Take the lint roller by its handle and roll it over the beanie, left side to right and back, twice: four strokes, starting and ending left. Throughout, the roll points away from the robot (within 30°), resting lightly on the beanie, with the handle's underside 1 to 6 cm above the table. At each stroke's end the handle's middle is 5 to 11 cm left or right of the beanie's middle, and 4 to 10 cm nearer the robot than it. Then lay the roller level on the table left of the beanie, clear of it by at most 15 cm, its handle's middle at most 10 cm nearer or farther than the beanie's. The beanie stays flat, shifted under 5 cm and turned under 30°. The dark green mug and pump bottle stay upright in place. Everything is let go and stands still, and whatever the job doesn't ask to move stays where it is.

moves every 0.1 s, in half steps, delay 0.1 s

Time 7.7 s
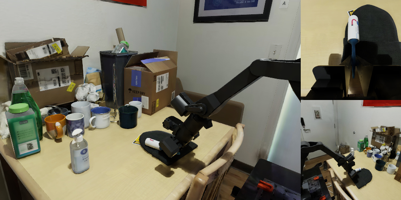C519 R525608405463587532565500576008

R540504542
R553502557497500494500
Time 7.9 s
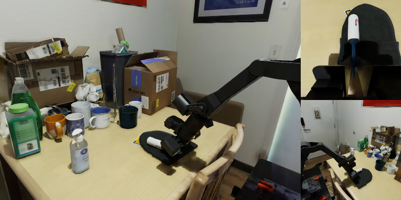C519 R527608408463588532566500576008

R567498572497500494500
R571496576497500494500
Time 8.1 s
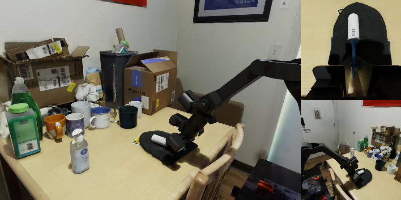C519 R533608415465588531566500575008

R568496573
R563496567496500496500
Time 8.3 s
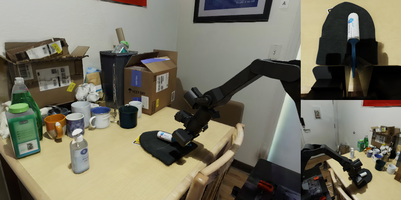C519 R540607422466589530566500575008

R545500548
R529502531
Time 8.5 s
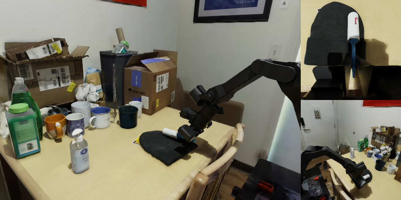C519 R545607429467590529566500575008

R504504502497500497500
R486502483
